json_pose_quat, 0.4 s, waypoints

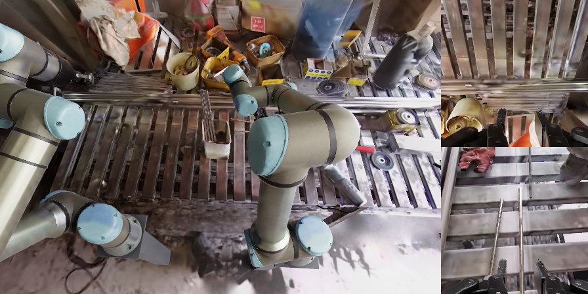R 504 -224 99, -4 -54 -84, -100 7 0, 33. L 373 401 427, 49 2 -87, -1 100 1, 33. Camera -155 -41 1014, 49 1 -87, 5 -100 1
{"right": {"position": [0.504, -0.224, 0.099], "rotation": [0.206, 0.653, -0.703, 0.193], "gripper": 0.033}, "left": {"position": [0.373, 0.401, 0.427], "rotation": [0.252, -0.004, 0.968, 0.007], "gripper": 0.033}}

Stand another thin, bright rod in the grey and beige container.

{"right": {"position": [0.504, -0.221, 0.087], "rotation": [0.204, 0.655, -0.702, 0.191]}, "left": {"position": [0.373, 0.402, 0.427], "gripper": 0.034}}
